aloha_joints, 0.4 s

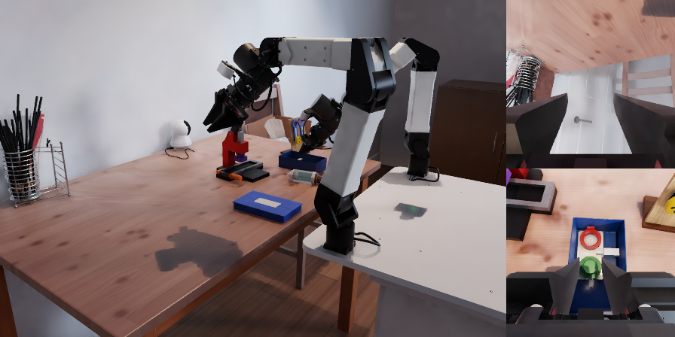R joints 30 91 45 -7 20 22, 350 -158 67, 65 1 -76, 3 -100 1, 27. L joints -11 74 74 -57 -40 -55, 323 353 260, 51 56 -65, -80 59 -12, 45. Camera -343 1109 502, 55 -77 -33, -81 -58 1
[-0.196, 1.299, 1.300, -0.989, -0.696, -0.958, 0.51, 0.529, 1.595, 0.778, -0.120, 0.349, 0.377, 0.31]

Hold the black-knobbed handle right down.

[-0.350, 1.344, 1.392, -1.072, -0.704, -0.968, 0.52, 0.489, 1.513, 0.832, -0.233, 0.257, 0.279, 0.30]
